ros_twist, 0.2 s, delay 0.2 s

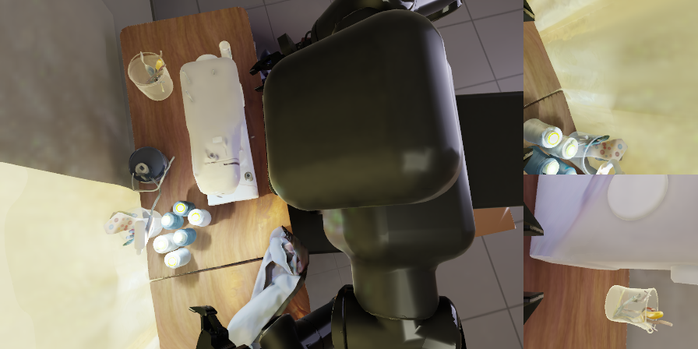R 168 -375 89, 89 21 -41, 23 -97 1, 55. L 363 326 270, 79 -22 -58, -27 -96 0, 107. Camera 169 74 942, -1 -15 -99, -100 5 0

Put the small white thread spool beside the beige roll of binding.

right_twist: {linear: {x: -0.040, y: 0.279, z: 0.045}, angular: {x: -0.01, y: -0.01, z: 0.18}}
right_gripper: {position: 0.056}
left_twist: {linear: {x: 0.000, y: 0.000, z: 0.000}, angular: {x: 0.00, y: 0.00, z: 0.00}}
left_gripper: {position: 0.107}
